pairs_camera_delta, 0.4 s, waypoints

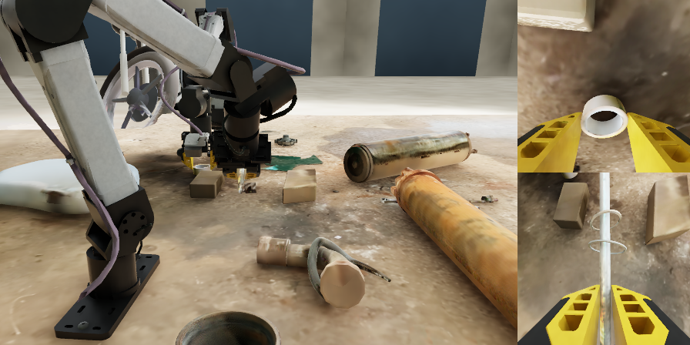R -33 1 805, -4 55 83, 100 2 4, 10. L -154 -20 1146, -1 97 26, -100 0 -1, 47. Camera 330, 0 -96 -28

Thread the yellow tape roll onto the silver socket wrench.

R: position x=+0 y=+0 z=+0 grip=-10 | L: position x=+1 y=-44 z=-26 rotation rx=-12.1 ry=-0.6 rz=+0.9 grip=-11
